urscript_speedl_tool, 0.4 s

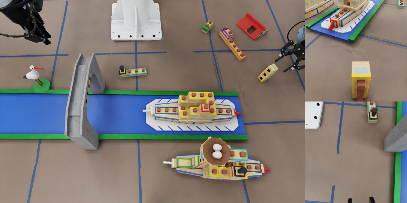R -376 594 535, 26 96 4, 16 0 -99, 29. L 622 715 529, -63 71 -31, -44 0 90, 57. Camera 791, 4 91 42, 100 -5 0

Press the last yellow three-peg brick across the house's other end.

speedl(in_tool([0.000, 0.000, 0.000, 0.00, 0.00, 0.00]), a=5) # right
rq_move(168) # right
speedl(in_tool([0.042, 0.001, 0.102, 0.00, 0.00, 0.00]), a=5) # left
rq_move(87) # left
